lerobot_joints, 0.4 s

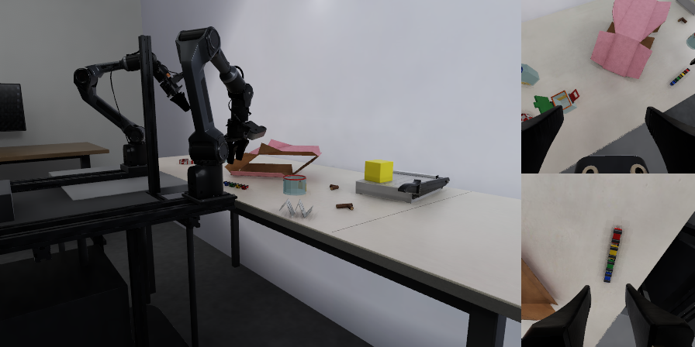R joints 31 78 -40 12 51 90, 174 -157 103, 4 19 -98, -93 -36 -11, 41. L joints -27 43 -50 0 64 1, 174 203 273, 52 -28 -81, -48 -88 0, 100. Camera -471 -1174 271, 58 79 -18, 80 -60 -1
{"right_j1.pos": 31.0, "right_j2.pos": 78.1, "right_j3.pos": -40.3, "right_j4.pos": 11.6, "right_j5.pos": 51.2, "right_j6.pos": 90.0, "right_grip.pos": 41, "left_j1.pos": -26.8, "left_j2.pos": 43.3, "left_j3.pos": -49.5, "left_j4.pos": -0.3, "left_j5.pos": 63.8, "left_j6.pos": 1.0, "left_grip.pos": 100}

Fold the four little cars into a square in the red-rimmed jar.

{"right_j1.pos": 30.8, "right_j2.pos": 82.5, "right_j3.pos": -40.2, "right_j4.pos": 13.3, "right_j5.pos": 50.0, "right_j6.pos": 96.6, "right_grip.pos": 41, "left_j1.pos": -26.8, "left_j2.pos": 43.3, "left_j3.pos": -49.5, "left_j4.pos": -0.3, "left_j5.pos": 63.8, "left_j6.pos": 1.0, "left_grip.pos": 100}
